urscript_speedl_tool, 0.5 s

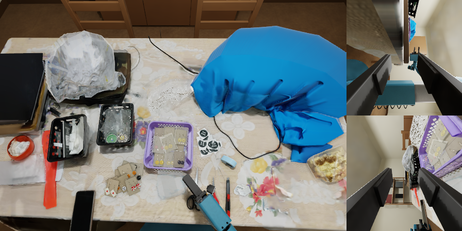R 29 617 40, -61 0 79, 0 100 0, 40. L -420 763 -161, 84 1 55, 1 -100 0, 40. Camera 766, -3 92 40, 100 3 0

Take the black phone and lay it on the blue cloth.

speedl(in_tool([0.000, 0.000, 0.000, 0.00, 0.00, 0.00]), a=5) # right
rq_move(114) # right
speedl(in_tool([0.000, 0.009, 0.063, -0.02, 0.00, 0.00]), a=5) # left
rq_move(155) # left
